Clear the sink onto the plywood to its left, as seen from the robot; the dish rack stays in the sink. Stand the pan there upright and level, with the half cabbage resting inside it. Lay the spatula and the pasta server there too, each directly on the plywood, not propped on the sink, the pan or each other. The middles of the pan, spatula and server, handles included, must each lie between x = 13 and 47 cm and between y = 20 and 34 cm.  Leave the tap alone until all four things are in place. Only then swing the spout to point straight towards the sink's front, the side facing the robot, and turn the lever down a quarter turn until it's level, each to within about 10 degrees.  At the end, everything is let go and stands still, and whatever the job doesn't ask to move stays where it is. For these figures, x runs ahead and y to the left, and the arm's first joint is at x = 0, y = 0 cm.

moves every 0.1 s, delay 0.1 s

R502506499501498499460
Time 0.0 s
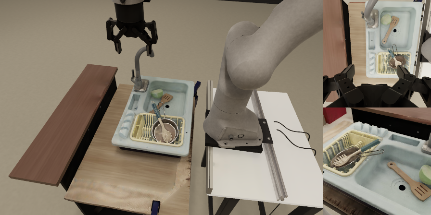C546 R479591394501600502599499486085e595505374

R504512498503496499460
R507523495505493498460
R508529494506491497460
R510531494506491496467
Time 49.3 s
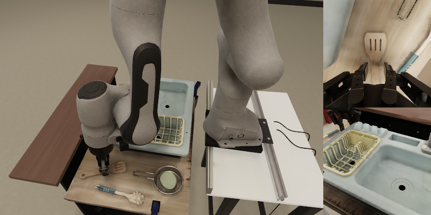C546 R453668338493599493525495403033e512514369

R499500503
hold
R501500498
hold
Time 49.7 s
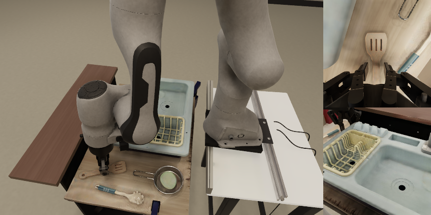C546 R453668338493599493525495403033e512514369

hold
hold
hold
hold
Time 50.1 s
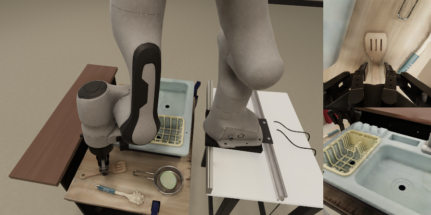C546 R453668338493599493525495403033e512514369

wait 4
R500492500
R500485500
R502468503501497500500
R503457506501495499500
R505453516501491499500
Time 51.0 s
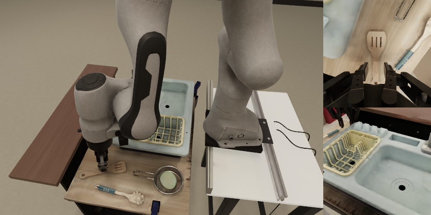C546 R453659339492599493528496404033e520509371

R507456523501488499500
R508464530501487499500
R509466530502486499500
R508471529501488499467
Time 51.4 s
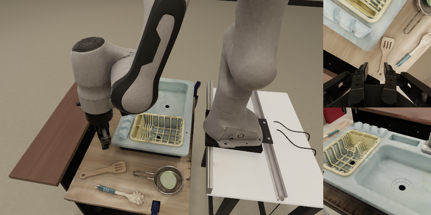C546 R455642349494600494545497411033e539500374

R508475528501490499467
R507480527501490499470
R506481527501490500480
R507482528501490500489
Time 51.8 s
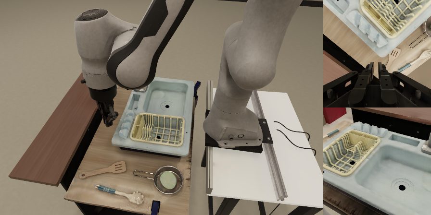C546 R458631360495600495559499419006e553498375

R508482530501491499500
R508484530501491499500
R507484530501490499500
R508486531502490499499
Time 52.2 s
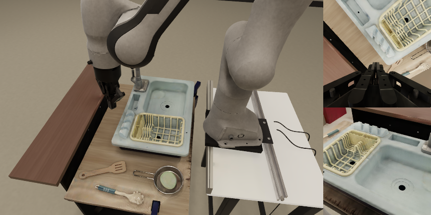C546 R461624372496600495570499429001e563497376

R507486531502491499499
R507486531501491499499
R508486532501491499499
R507485532502491499499
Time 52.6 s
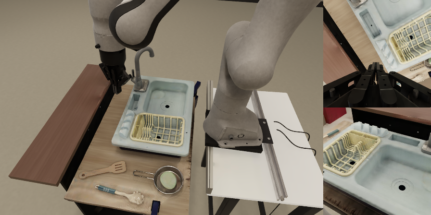C546 R464618385497600496580500440001e569498378

R507485531502491499499
R507485531501490499499
R508485533501490499499
R508485533502491499499
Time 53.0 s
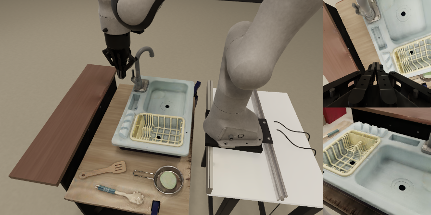C546 R467612398498600497588500452001e574498378

R507485531502491499499
R507485531501491499499
R508485532501491499499
R508486533502491499499
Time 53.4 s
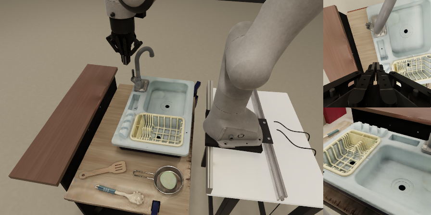C546 R469607408498600498593501463001e577499379

R508486532502491499499
R508488533501492499499
R508489534501493499499
R508493535501494499499
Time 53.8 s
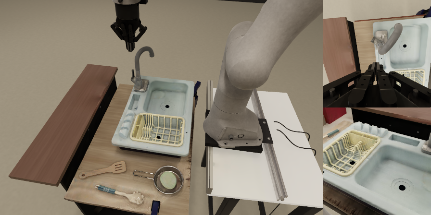C546 R472601421499600499597501476001e579499381

R508495535501495498499
R508504534501497498499
R507509530
R503509518
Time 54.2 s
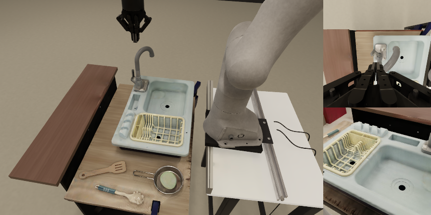C546 R476600436500600499599500483001e576499383

R501511510
R501513505501499500499
R501517506
R501514506
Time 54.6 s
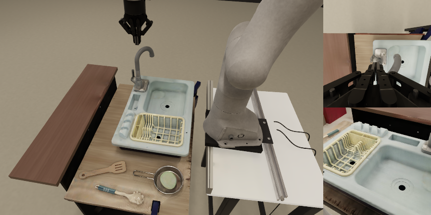C546 R477606440500600499599500484001e573498384

R500508505
R501506503
R501507502
R500508502
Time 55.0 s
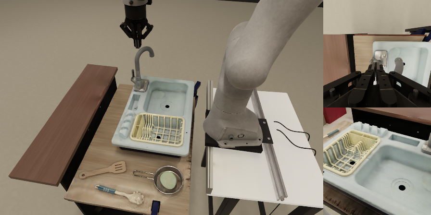C546 R477609441500600499599500484001e571498385

R500508503
R500507503
R500504502
R500502501
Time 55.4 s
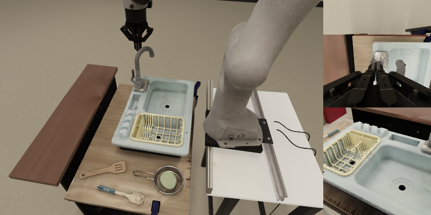C546 R477612441500600500599500484001e570498386

hold
R501500502
R500500502
R500500502
R500500502
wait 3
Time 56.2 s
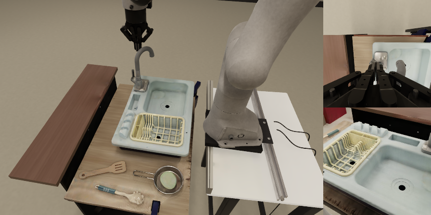C546 R477612441500600500599500484001e570498386

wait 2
R506500500
R512500499
R518499496
R519499493
R518500491
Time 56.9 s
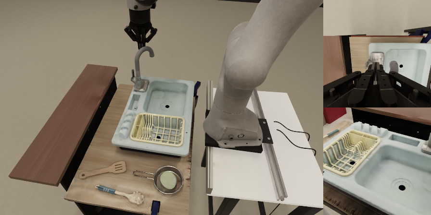C546 R481612441500600500599500484001e574498384

R517500489
R516500486
R514499485
R508500490
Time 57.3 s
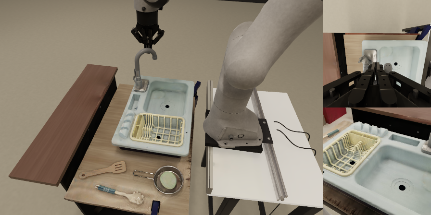C546 R488612436500600500599500484001e581500381

R506500492
R505500491
R506500489
R505500491
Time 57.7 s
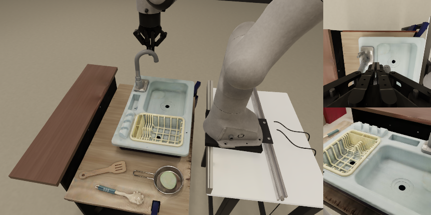C546 R490612433500600500599500484001e585501380

R504500493
R504500492
R504500491
R503500492
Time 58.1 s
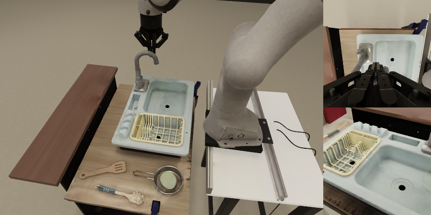C546 R491612430500600500599500484001e588502378

R502500495
R501500497
hold
hold
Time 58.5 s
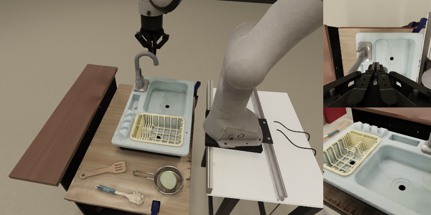C546 R491612429500600500599500484001e589503378

hold
R499500506
R497501514
R486506521495500501499
R477511521491499501499
R469515515488499501499
R467515510487499502499
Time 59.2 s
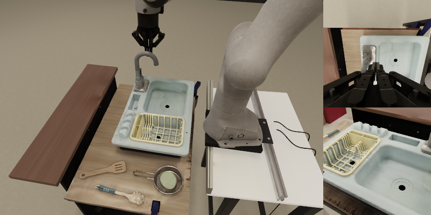C546 R486615436499600492599499485001e578500384

R467515506486499503499
R469516508486499503499
R473521505489499501499
R477526503491500501499
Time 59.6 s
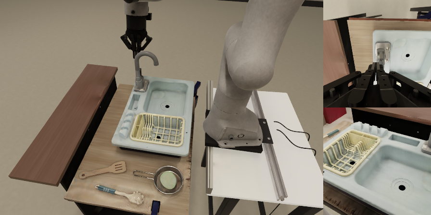C546 R473622438497596473599499486001e556498392

R488528498495500501499
R495527497
R505517497
R511510497
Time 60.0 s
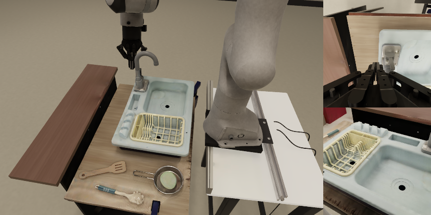C546 R470633437496594467599499486001e542500394

R516502499
R517499499
R517500499
R516503499
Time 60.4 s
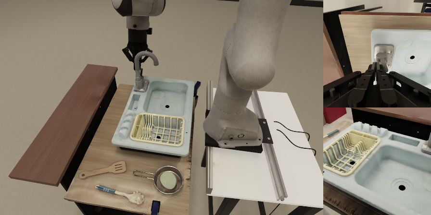C546 R475634436496594466599499486001e545500394

R516506500
R515507500
R509505500
R507505501
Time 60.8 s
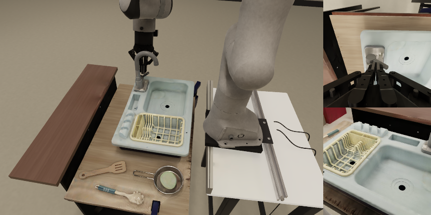C546 R481637435496594466599499486001e549499394

R506506501
R507507501
R505506501
R503506501
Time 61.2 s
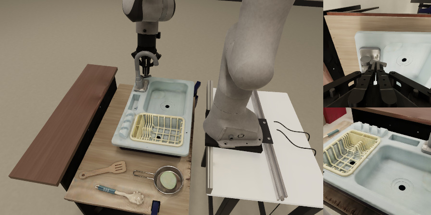C546 R484638434496594467599499486001e549499394

R504507501
R504508501
R503506501
R501503502
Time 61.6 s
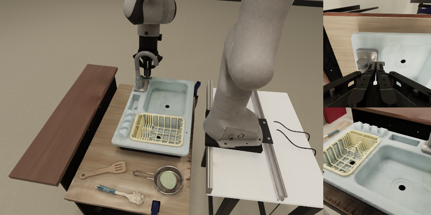C546 R485641434496594467599499486001e548499394

R500502502
R500501502
R500501502
R500501502
R500501502
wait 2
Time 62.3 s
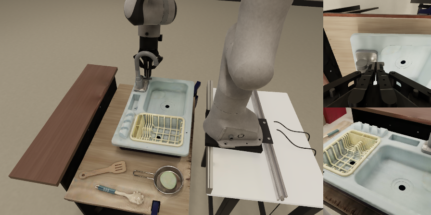C546 R486641434496594467599499486001e548499394

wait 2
R500495502
R500490504
R502476508499500500540
R504466512499500500540
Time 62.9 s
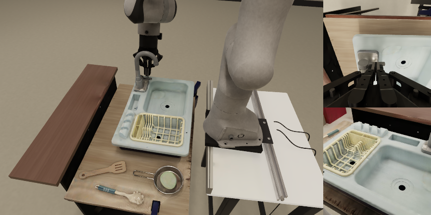C546 R485640435495594467599500486001e549499394

R505460516500500500540
R505460517500500499540
R504464516500500498540
R504465516500499499540
